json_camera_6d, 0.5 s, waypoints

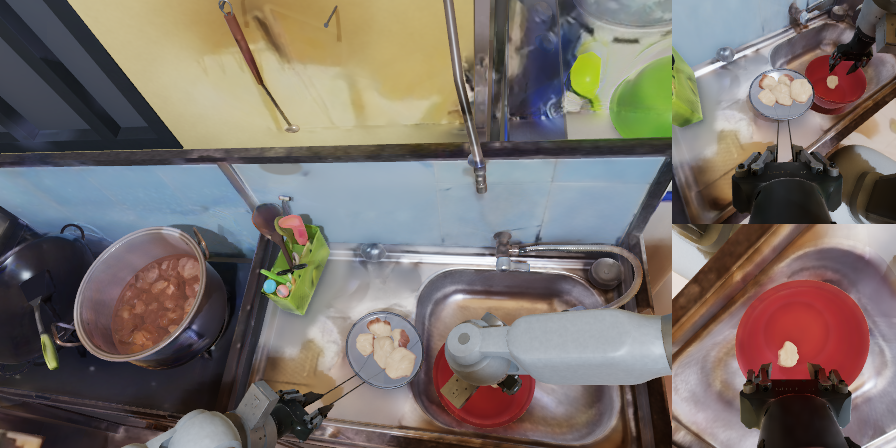R 328 301 1005, 38 35 86, -64 -57 52, 57. L -20 331 928, 55 6 83, 70 51 -50, 26. Camera 1158, -24 -49 -84
{"right": {"position": [0.328, 0.301, 1.005], "rotation": [-0.673, 0.740, -0.011, -0.638, -0.572, 0.516], "gripper": 0.057}, "left": {"position": [-0.020, 0.331, 0.928], "rotation": [0.459, -0.857, -0.234, 0.700, 0.511, -0.499], "gripper": 0.026}}

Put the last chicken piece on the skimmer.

{"right": {"position": [0.346, 0.317, 1.045], "rotation": [-0.670, 0.742, -0.011, -0.640, -0.571, 0.514], "gripper": 0.058}, "left": {"position": [-0.020, 0.331, 0.928], "rotation": [0.460, -0.856, -0.236, 0.699, 0.513, -0.499], "gripper": 0.000}}
